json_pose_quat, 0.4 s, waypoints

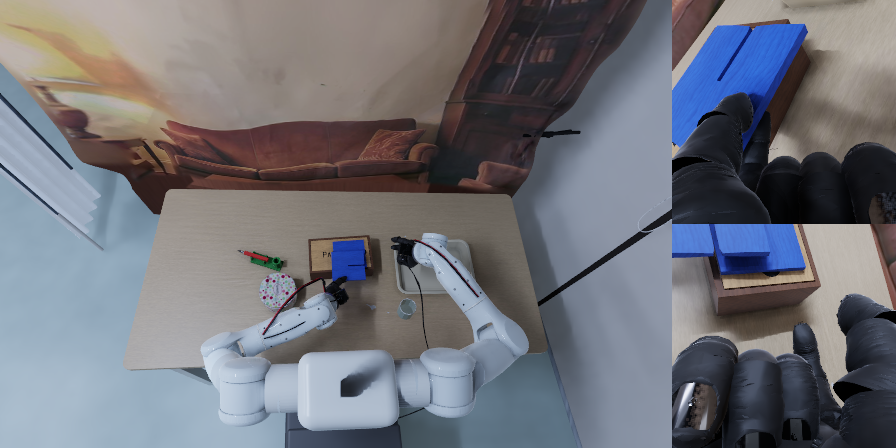R 511 -204 177, 82 51 -24, 20 13 97, 33, tips 5 -129 190, 5 -169 193, -6 -135 119, 4 -134 105, 26 -135 103. L 422 -20 95, 93 -37 0, 0 1 -100, 6, tips 24 144 185, 23 161 180, -2 143 106, 14 142 90, 39 133 86. Camera -103 27 1410, 50 -2 -87, -4 -100 0
{"right": {"position": [0.511, -0.204, 0.177], "rotation": [0.300, 0.383, 0.689, 0.538], "gripper": 0.033, "thumb": [0.005, -0.129, 0.190], "index": [0.005, -0.169, 0.193], "middle": [-0.006, -0.135, 0.119], "ring": [0.004, -0.134, 0.105], "little": [0.026, -0.135, 0.103]}, "left": {"position": [0.422, -0.020, 0.095], "rotation": [0.399, -0.396, 0.586, -0.584], "gripper": 0.006, "thumb": [0.024, 0.144, 0.185], "index": [0.023, 0.161, 0.180], "middle": [-0.002, 0.143, 0.106], "ring": [0.014, 0.142, 0.090], "little": [0.039, 0.133, 0.086]}}

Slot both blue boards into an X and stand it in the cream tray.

{"right": {"gripper": 0.035, "index": [0.005, -0.168, 0.193], "middle": [-0.006, -0.136, 0.119]}, "left": {"position": [0.403, -0.021, 0.117], "rotation": [0.399, -0.395, 0.585, -0.586], "gripper": 0.000, "index": [0.023, 0.161, 0.181]}}
